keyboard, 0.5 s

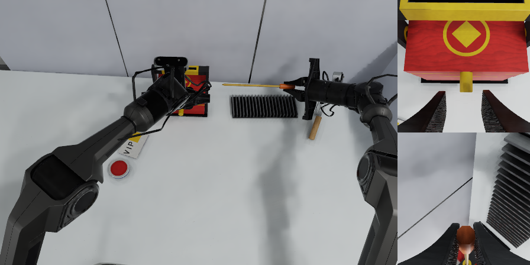R 256 732 572, -62 54 57, -3 71 -70, 14. L -53 693 501, 2 84 55, 100 0 -4, 32. Camera 827, 0 87 50, 100 0 0

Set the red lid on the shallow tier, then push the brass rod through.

R> a4 r1 s1 k4 x14 L> d5 r9 w1 i1 e1 l5
